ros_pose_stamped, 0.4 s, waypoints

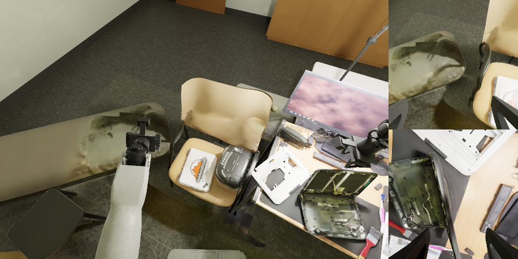R 493 -539 273, -1 9 -100, 97 -23 -4, 60. L 594 292 275, 77 11 -62, 1 -99 -16, 90. Base. Camera 162 63 996, 54 2 -84, 2 -100 -1
right_pose: {position: {x: 0.4932, y: -0.5388, z: 0.2735}, orientation: {x: -0.785, y: -0.618, z: -0.023, w: 0.040}}
right_gripper: {position: 0.0599}
left_pose: {position: {x: 0.5942, y: 0.2919, z: 0.2748}, orientation: {x: -0.900, y: 0.031, z: -0.428, w: 0.076}}
left_gripper: {position: 0.0895}
base: {forward: 0.0000, left: 0.0000, turn_left: 0.000}

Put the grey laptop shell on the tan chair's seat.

right_pose: {position: {x: 0.4820, y: -0.5807, z: 0.2637}, orientation: {x: -0.734, y: -0.676, z: 0.039, w: 0.050}}
right_gripper: {position: 0.0545}
left_gripper: {position: 0.0893}
